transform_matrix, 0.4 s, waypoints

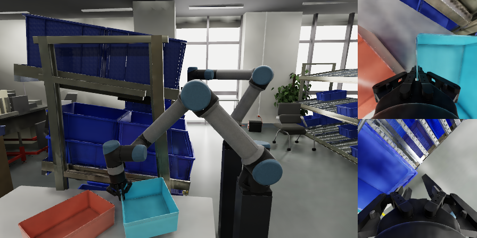R 325 -291 460, -1 1 -100, -65 -76 0, 85. L 662 375 108, -8 -11 -99, -92 -38 11, 3. Camera 304 1259 718, 8 -97 -22, -100 -8 0
right matrix: 0.759 -0.651 -0.010 0.325 -0.651 -0.759 0.005 -0.291 -0.011 0.002 -1.000 0.460; gripper: 0.085
left matrix: 0.390 -0.918 -0.075 0.662 -0.918 -0.381 -0.111 0.375 0.073 0.112 -0.991 0.108; gripper: 0.003

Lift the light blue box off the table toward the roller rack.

right matrix: 0.759 -0.651 -0.010 0.325 -0.651 -0.759 0.005 -0.291 -0.011 0.002 -1.000 0.459
left matrix: 0.391 -0.918 -0.068 0.663 -0.917 -0.382 -0.111 0.377 0.075 0.106 -0.992 0.113; gripper: 0.000
